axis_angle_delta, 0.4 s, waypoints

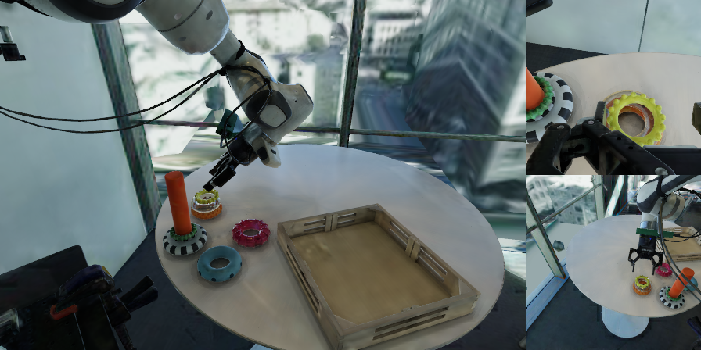R 530 221 96, -57 48 -67, 64 77 1, 81. Camera 206 -425 495, 55 69 -48, 78 -63 -1

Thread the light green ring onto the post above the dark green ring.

position: 0.0 0.1 -1.8; rotation: -0.62 -0.31 0.72 1.0; gripper: 8.0
